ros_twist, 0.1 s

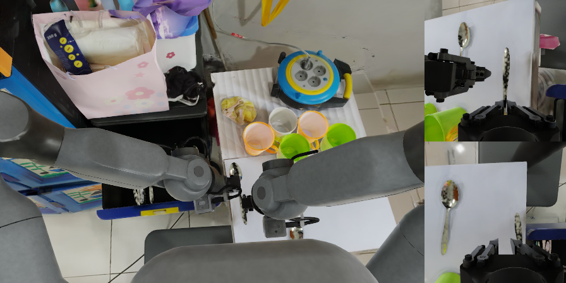R 254 -141 87, 11 1 -99, -3 100 1, 24. L 305 -105 64, 5 -46 -88, -6 88 -47, 7. Camera 102 -17 976, 36 -2 -93, -6 -100 0

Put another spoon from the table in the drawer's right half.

right_twist: {linear: {x: 0.008, y: -0.049, z: -0.008}, angular: {x: 0.02, y: 0.03, z: -0.36}}
right_gripper: {position: 0.024}
left_twist: {linear: {x: 0.011, y: 0.051, z: -0.002}, angular: {x: 0.00, y: 0.00, z: 0.00}}
left_gripper: {position: 0.000}
